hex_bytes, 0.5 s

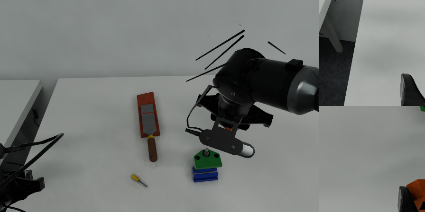R 138 432 336, 15 94 31, -90 0 43, 26. L -311 458 229, -10 71 70, 99 0 14, 22. Camera 580, -4 74 67, 100 5 0

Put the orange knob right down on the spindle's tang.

9698E17FF7B981A702FFF800800800800800800C5C
